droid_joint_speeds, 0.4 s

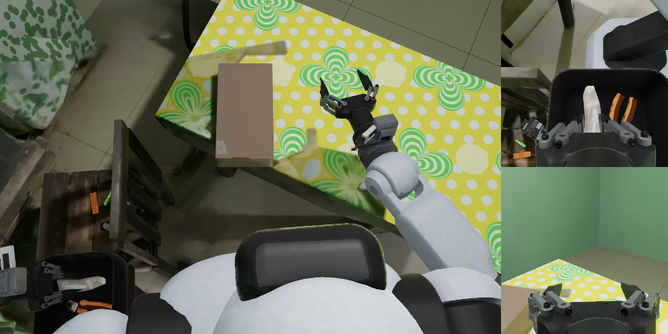R joints -70 50 12 115 39 -13 17, 544 -215 840, 96 15 -26, 15 -99 0, 89. L joints -26 39 86 -121 -5 -13 62, 127 396 777, 6 -39 -92, -100 -5 -4, 22. Camera 33 36 1736, 32 -3 -95, -8 -100 0

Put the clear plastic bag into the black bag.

[0.00, 0.00, 0.00, 0.00, 0.00, 0.00, 0.00, 0.00, 0.01, -0.21, 0.35, 0.12, 0.22, 0.06, -0.41, 1.00]
